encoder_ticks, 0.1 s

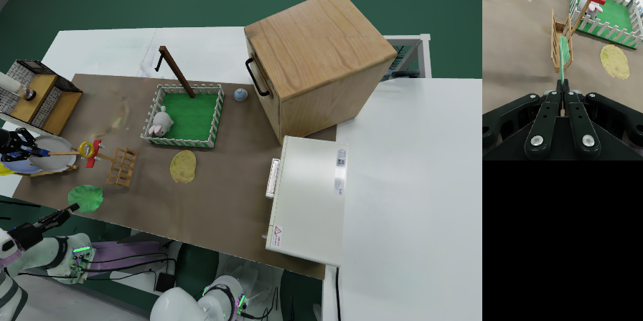R joints -29 -21 106 -114 -30 117 79, 217 162 206, 73 -11 -67, 14 -94 31, 4. L joints -23 -32 15 -138 9 105 74, 382 391 249, -1 3 -100, -99 -14 1, 21. Camera 295 -561 810, 29 24 -93, 21 -96 -18
1716,1807,3256,756,1702,3383,2942,4,1790,1678,2224,482,2153,3240,2890,21

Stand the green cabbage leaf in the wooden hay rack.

1716,1807,3256,756,1702,3383,2942,0,1787,1682,2227,492,2152,3239,2893,0
